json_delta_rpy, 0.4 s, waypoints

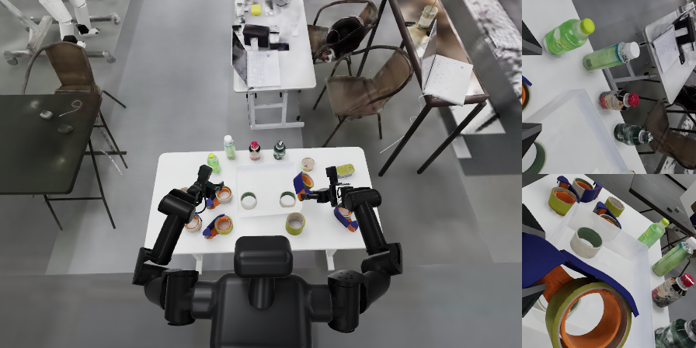R 510 -186 191, 27 77 -58, 53 -62 -58, 44. L 552 240 240, 73 -30 -62, -43 -90 -8, 66. Camera -100 -17 1474, 49 3 -87, 3 -100 -2

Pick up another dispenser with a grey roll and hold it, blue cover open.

{"right": {"position": {"x": 0.7, "y": -42.5, "z": -64.0}, "rotation": {"roll": -22.9, "pitch": -7.9, "yaw": -5.8}, "grip": 0.00}, "left": {"position": {"x": -24.7, "y": 32.0, "z": -72.7}, "rotation": {"roll": -0.9, "pitch": 5.2, "yaw": 13.0}, "grip": 0.60}}
